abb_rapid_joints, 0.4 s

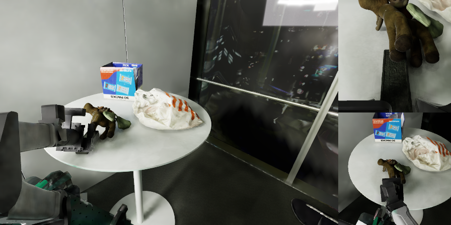R joints 43 58 26 -3 16 11, 240 166 17, 77 32 -55, 39 -92 1, 74. Camera -115 -342 443, 83 35 -43, 40 -91 4
MoveAbsJ [42.5,58.0,25.9,-3.3,16.3,10.8], vmax, fine, tool0;
g_MoveTo 74.0;

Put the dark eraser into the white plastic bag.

MoveAbsJ [42.5,58.2,25.8,-3.0,15.9,10.5], vmax, fine, tool0;
g_MoveTo 0.0;
